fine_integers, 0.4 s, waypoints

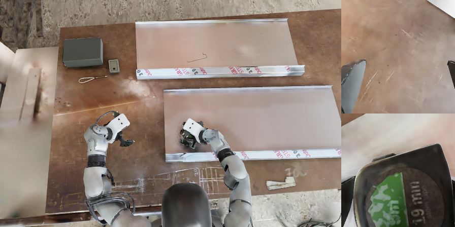R 393 -39 13, 37 58 -73, 83 -55 -1, 81. L 368 205 113, 25 -54 -80, -85 -51 8, 81. Camera 36 50 1126, 38 -2 -93, -4 -100 0
39284,-3921,1330,-23177,-12367,-9125,8108,36812,20466,11250,23432,-12822,7120,8112

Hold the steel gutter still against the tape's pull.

38793,-5075,5309,-23192,-12310,-9319,8180,36810,20474,11236,23428,-12806,7123,8180
